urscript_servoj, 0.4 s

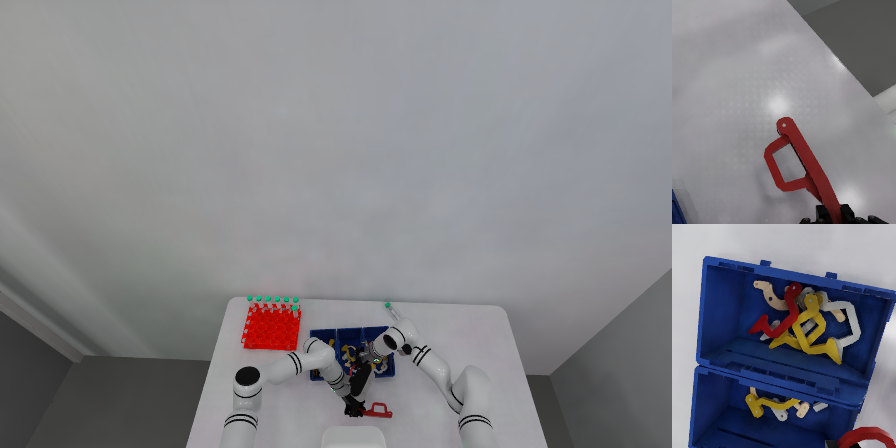R joints 62 103 -116 -56 64 71 116, 417 -26 101, 11 32 -94, -96 -23 -19, 10. L joints -71 -103 -35 -54 -104 63 256, 279 -32 73, -22 -38 -90, -86 51 0, 12. Camera -58 28 1317, 68 1 -73, -1 -100 -2
servoj([1.0875, 1.7999, -2.0296, -0.9844, 1.1125, 1.2455, 2.0166]) # right
rq_move(216) # right
servoj([-1.2449, -1.7940, -0.6043, -0.9403, -1.8091, 1.0986, 4.4745]) # left
rq_move(207) # left

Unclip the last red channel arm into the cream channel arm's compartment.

servoj([1.2186, 1.8687, -2.0776, -0.8076, 1.0457, 1.1497, 1.8929]) # right
rq_move(255) # right
rq_move(255) # left
